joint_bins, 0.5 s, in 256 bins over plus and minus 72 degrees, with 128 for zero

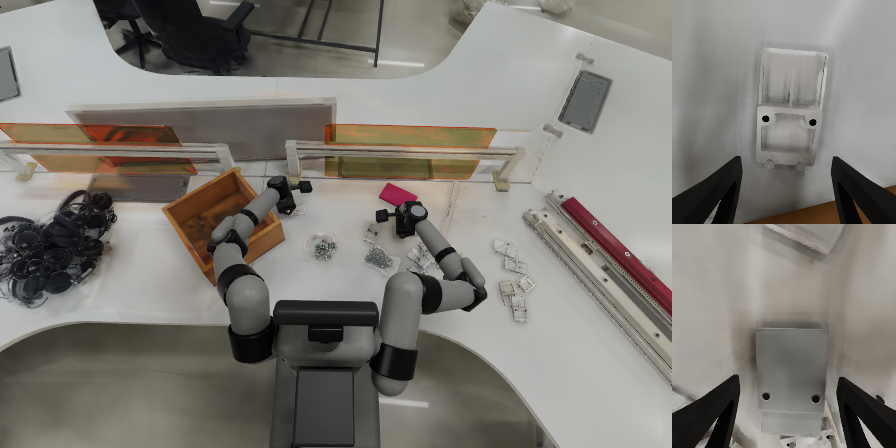R joints -25 48 -34 -98 -35 26 -79, 479 -268 30, -1 0 -100, 100 -2 -1, 61. L joints -47 21 -49 -65 -15 44 -65, 555 169 46, 4 -8 -100, -94 -35 -1, 57. Camera -163 -9 1229, 48 -1 -88, 2 -100 2

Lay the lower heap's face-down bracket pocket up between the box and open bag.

129 127 128 130 127 127 129 175 111 132 122 113 135 144 116 164
